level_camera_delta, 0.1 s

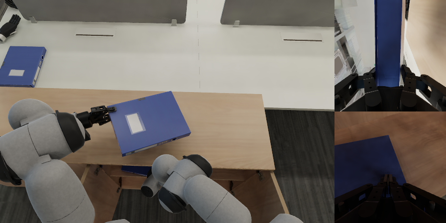R -4 1445 380, 30 73 61, 89 1 -45, 1. L -241 933 482, 95 0 32, 0 100 0, 40. Camera 1504, 0 89 46, 100 0 0

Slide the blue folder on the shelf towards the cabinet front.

R505510472500501501499 L500500500500500500460
